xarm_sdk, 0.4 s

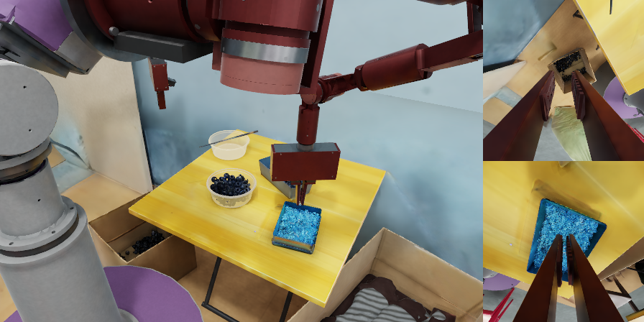R 369 -282 80, 0 -1 -100, 58 -81 1, 4. L 451 287 190, 0 1 -100, -62 -78 0, 18. Camera -318 -553 654, 70 47 -53, 55 -83 0
right.set_servo_cartesian([368.9, -282.4, 80.2, 179.6, 0.3, 35.6])
right.set_gripper_position(34)
left.set_servo_cartesian([450.9, 286.9, 189.9, -179.8, 0.3, -38.3])
left.set_gripper_position(169)

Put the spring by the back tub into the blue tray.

right.set_servo_cartesian([366.5, -282.9, 75.7, 179.7, 0.0, 35.8])
right.set_gripper_position(0)
left.set_gripper_position(176)
